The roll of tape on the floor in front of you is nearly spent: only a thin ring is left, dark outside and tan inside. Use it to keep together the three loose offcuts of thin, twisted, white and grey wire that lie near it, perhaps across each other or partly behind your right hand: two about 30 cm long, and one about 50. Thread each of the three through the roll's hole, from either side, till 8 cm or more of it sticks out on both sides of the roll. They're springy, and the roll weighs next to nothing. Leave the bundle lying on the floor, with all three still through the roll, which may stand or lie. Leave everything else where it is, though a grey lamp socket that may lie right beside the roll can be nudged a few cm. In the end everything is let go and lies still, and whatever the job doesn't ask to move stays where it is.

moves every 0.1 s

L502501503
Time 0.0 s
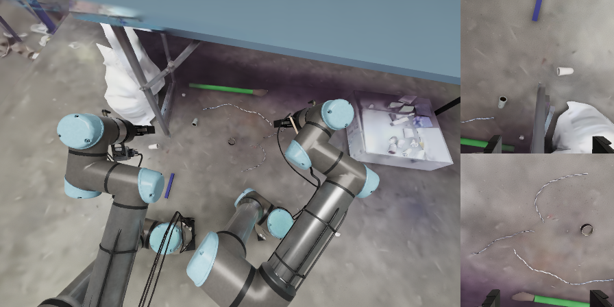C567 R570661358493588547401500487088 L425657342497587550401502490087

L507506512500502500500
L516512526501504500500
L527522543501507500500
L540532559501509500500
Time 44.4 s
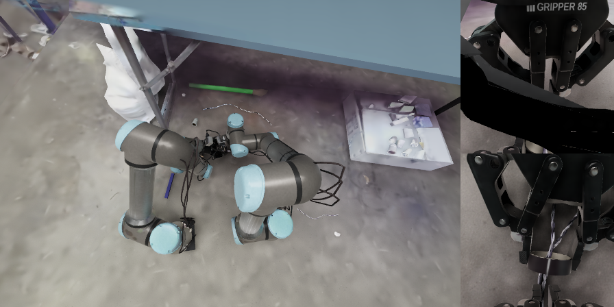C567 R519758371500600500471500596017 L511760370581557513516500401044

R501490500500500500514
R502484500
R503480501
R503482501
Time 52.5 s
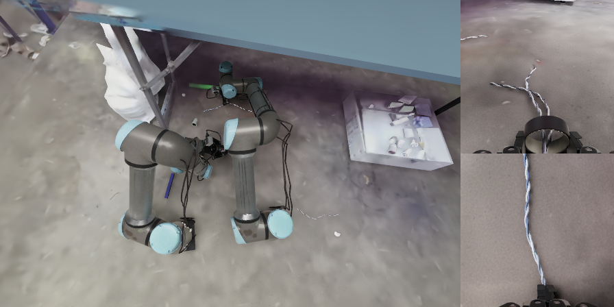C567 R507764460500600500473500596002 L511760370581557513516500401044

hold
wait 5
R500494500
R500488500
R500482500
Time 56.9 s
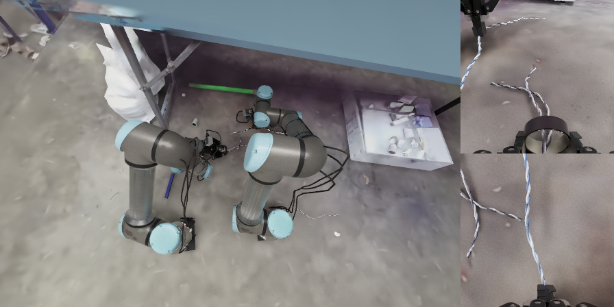C567 R555751404500600499485501599002 L511760370581557513516500401044

R528510411501504500498
R520509427500503500498
R513507446
R508504466
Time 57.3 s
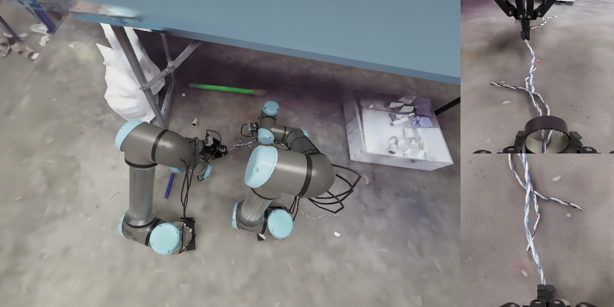C567 R560753385500600499488501599002 L511760370581557513516500401044

R504502480
R502500490
R501499495
R500499498
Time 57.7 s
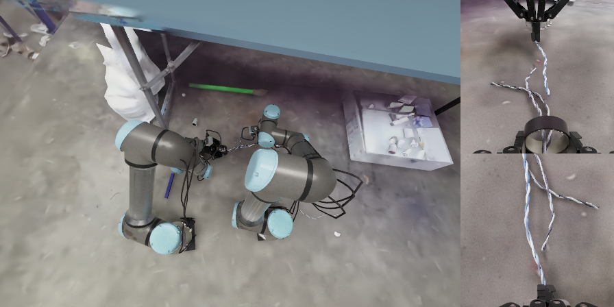C567 R560754381500600499488501599002 L511760370581557513516500401044

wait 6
R495501500500501500498
R489503498
R483504497500502500498
R479505496
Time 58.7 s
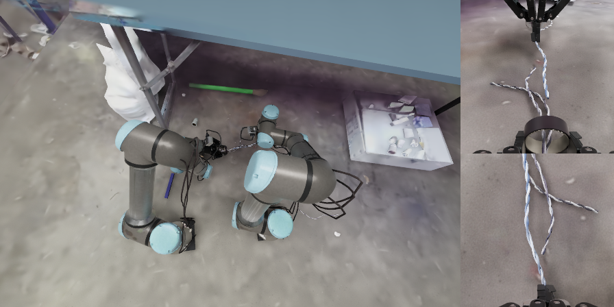C567 R559754381500600500489500599002 L511760370581557513516500401044

R482505496
R481505496
R480505496500501500498
R478504495
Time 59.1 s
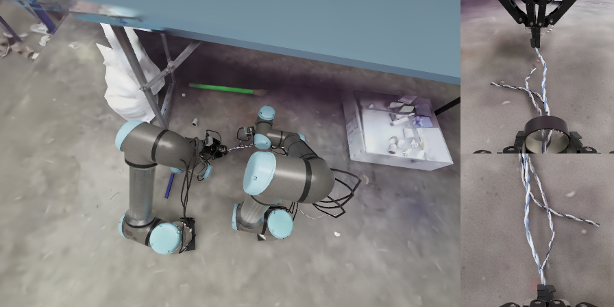C567 R554755380500600500490500599002 L511760370581557513516500401044

R477504495
R481503496500501500498
R481503495
R480503494500502500498
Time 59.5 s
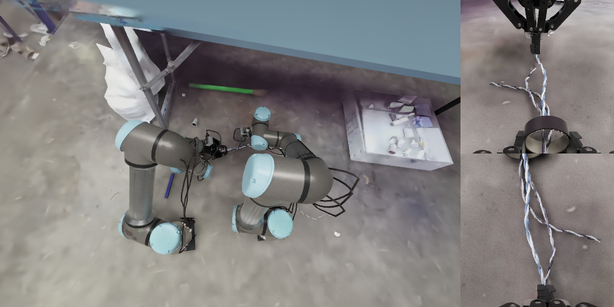C567 R549755380500600500491500600002 L511760370581557513516500401044

R478503493
R477503493
R481502494
R481502494499502500498
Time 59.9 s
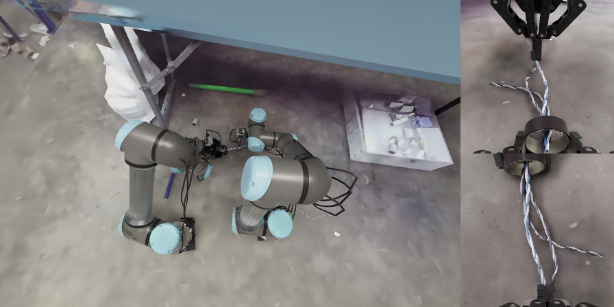C567 R545756378500600500492500600002 L511760370581557513516500401044

R480502494
R478502494499503500498
R477502494
R481502495
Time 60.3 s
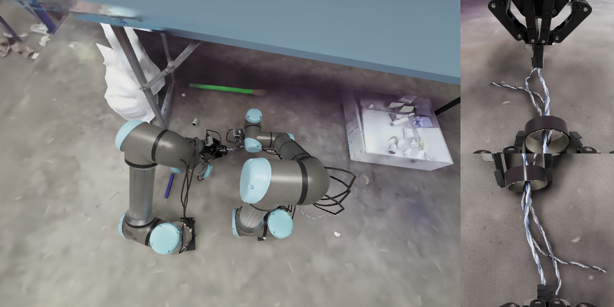C567 R539756377500600500494500600002 L511760370581557513516500401044

R481502495500502500498
R480502495500503500498
R478502495500503500498
R477502495500503500498
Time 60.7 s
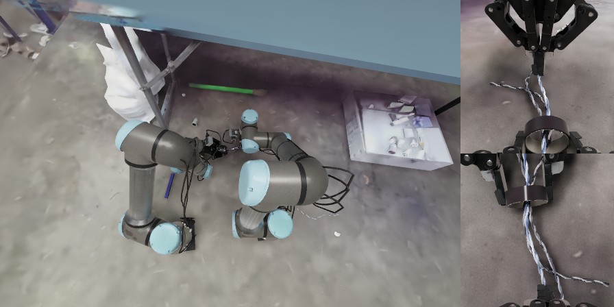C567 R534756376500600500496500600002 L511760370581557513516500401044

R481502496
R482502496500503500498
R483502496
R483502496500503500498
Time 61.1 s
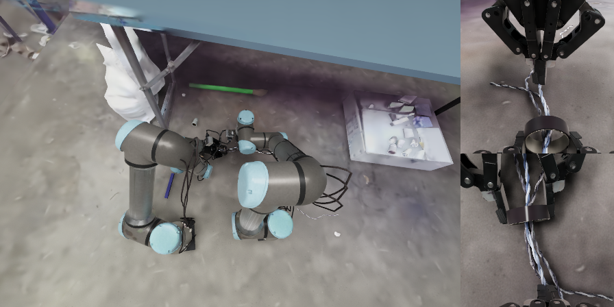C567 R530756375500600500499500600002 L511760370581557513516500401044

R483502496
R484502496500503500498
R485501496
R487501497
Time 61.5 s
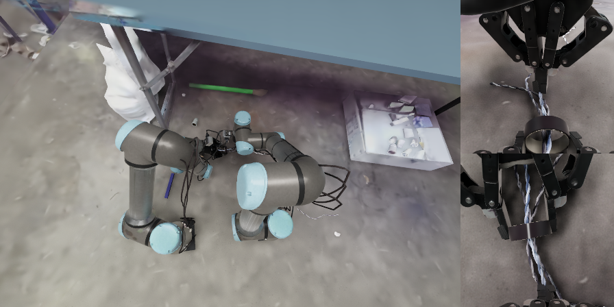C567 R526757374500600500501500600002 L511760370581557513516500401044

R489501497500502500498
R490501497
R491501497
R491501498500502500498
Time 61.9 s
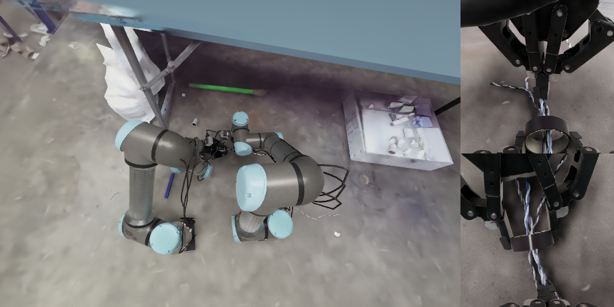C567 R524757373500600500502500600002 L511760370581557513516500401044

R492501498
R492501498
R493501498
R493501498
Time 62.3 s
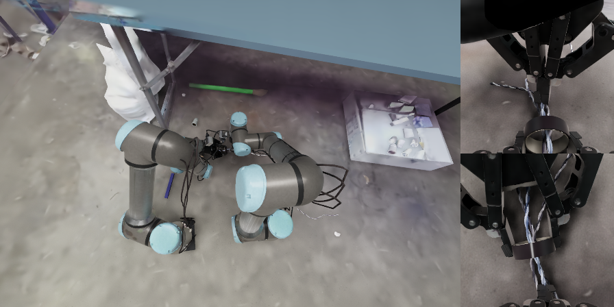C567 R522757372500600500504500600002 L511760370581557513516500401044

R494501499500501500498
R495501499
R495501499
R495501499
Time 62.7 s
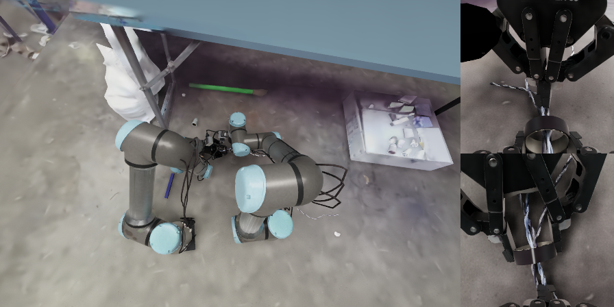C567 R521757372500600500504500600002 L511760370581557513516500401044

R495501499500501500498
R495501499
R496501499
R496501499
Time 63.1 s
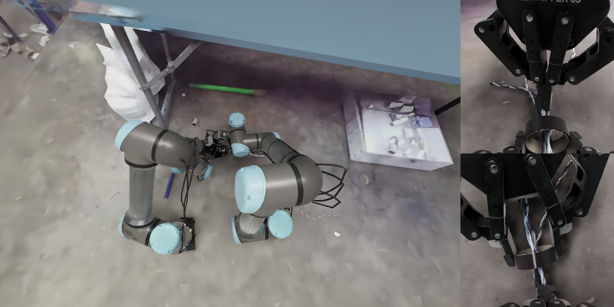C567 R520757372500600500505500600002 L511760370581557513516500401044

R496501499499501500498
R495501499
R496501499
R496501499
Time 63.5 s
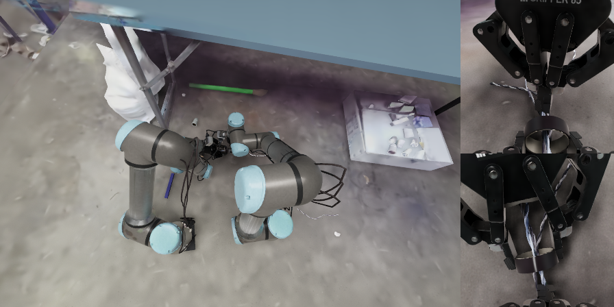C567 R519757372500600500506500600002 L511760370581557513516500401044

R498501499
R498501499
hold
hold
R499500500500500500534 L500501500500500500531
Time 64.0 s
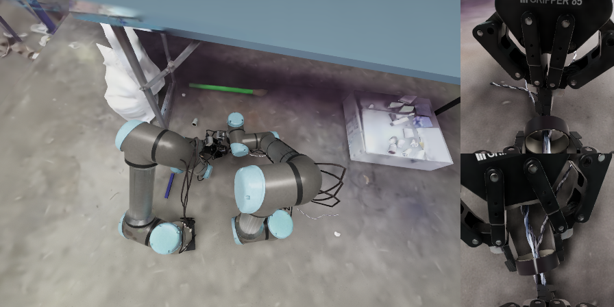C567 R519757372500600500506500600002 L511760370581557513516500401044

R499499500500500500534 L500501500500500500531
R500497500500500500534 L500501500500500500531
R500496500500500500534 L500500500500500500531
R501491500500500500525 L496496499500500500529
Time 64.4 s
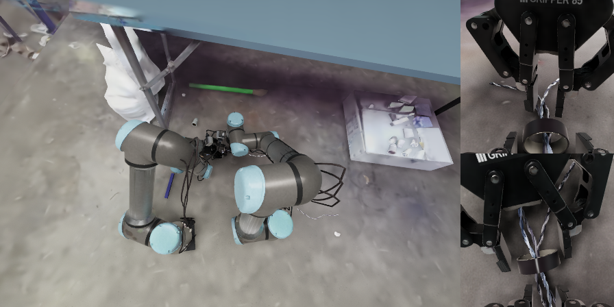C567 R518757371500600499506501600031 L511760370581557513516500401067

R501486500501500500510 L492491499500500500514
R501482501 L488487498
R502480501 L485484497
R502479501 L483483497
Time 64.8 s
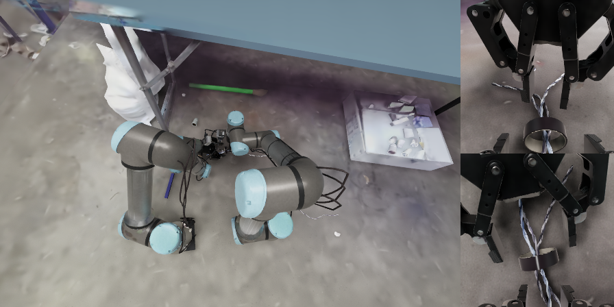C567 R518753371500600500506500600036 L508758370581557513516500401074

R502481501 L484484497
R502480501 L484484497
R503478501 L484483497
R503477501 L483483497
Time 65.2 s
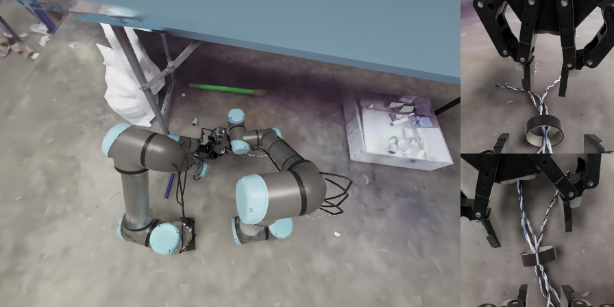C567 R519749371500600500506500600036 L504754369581557513516500401074

R503475501 L483482497
R503475501 L482482496
R503477501 L484483497
R503477501 L484483497
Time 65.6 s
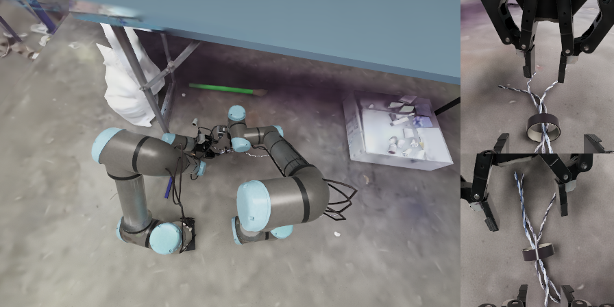C567 R519743371500600500506500600036 L500750369581557513516500401074

R503477501 L484483497
R503476501 L483483496
R503475501 L483482496
R503475501 L482482496
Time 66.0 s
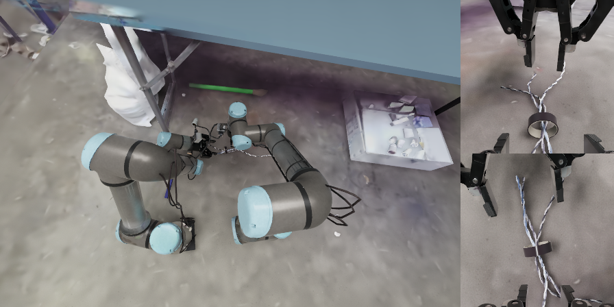C567 R519739371500600500506500600036 L497747368581557513516500401074

R503477501 L484484497
R502483501 L488488498
R502488501 L492492498
R502493501 L496495499
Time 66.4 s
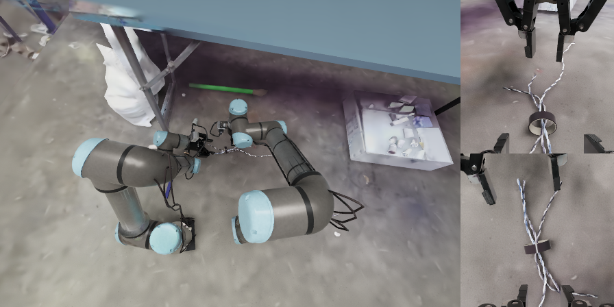C567 R519734372500600500506500600036 L493743368581557513516500401074

R502496501 L498497499
R502497501 L499498499
R501498501
hold
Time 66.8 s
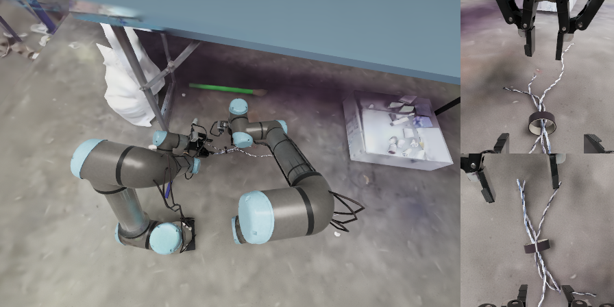C567 R520733372500600500506500600036 L493743367581557513516500401074

hold
hold
hold
hold
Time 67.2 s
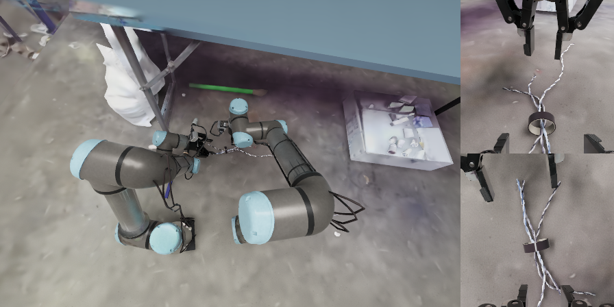C567 R520733372500600500506500600036 L493742367581557513516500401074

hold
hold
hold
hold
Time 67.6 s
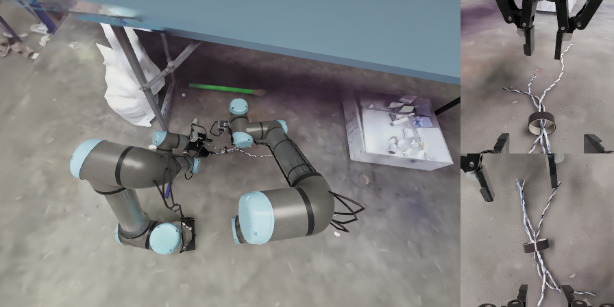C567 R520733372500600500506500600036 L493742367581557513516500401074

hold
hold
hold
hold
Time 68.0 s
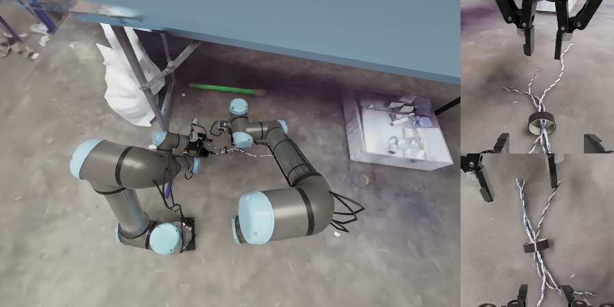C567 R520733372500600500506500600036 L493742367581557513516500401074

done
